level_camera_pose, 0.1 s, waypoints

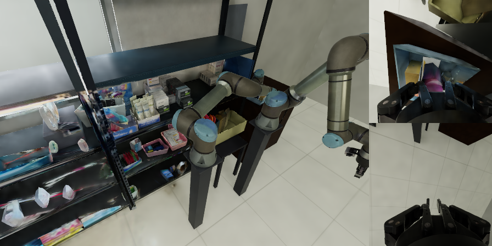R 973 831 569, 30 95 1, 69 -22 69, 24. L 697 845 1462, 30 85 43, -82 0 58, 46. Camera 785, 1 64 77, 100 -1 0
R743708392530595501569478569024 L674711615530585543418500558046

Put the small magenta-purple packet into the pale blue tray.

R743708392529596501569478569024 L674712615530585543418500558059
